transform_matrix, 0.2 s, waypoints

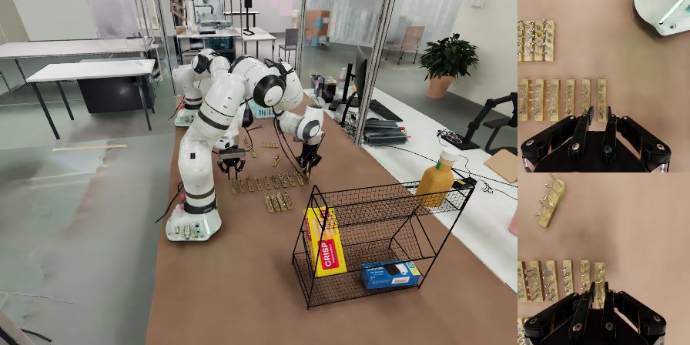R 538 -279 49, -1 0 -100, 100 -2 -1, 22. L 153 -256 50, 0 -17 -99, -100 2 0, 34. Camera 41 -1402 865, 17 81 -57, 98 -21 0
right matrix: 0.019 1.000 -0.008 0.538 1.000 -0.019 -0.002 -0.279 -0.002 -0.008 -1.000 0.049; gripper: 0.022
left matrix: -0.017 -1.000 0.000 0.153 -0.985 0.017 -0.171 -0.256 0.171 -0.003 -0.985 0.050; gripper: 0.034

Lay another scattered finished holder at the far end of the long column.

right matrix: 0.020 1.000 -0.007 0.541 1.000 -0.020 -0.005 -0.279 -0.005 -0.007 -1.000 0.043; gripper: 0.000
left matrix: -0.016 -1.000 -0.004 0.153 -0.986 0.016 -0.169 -0.256 0.169 0.001 -0.986 0.050
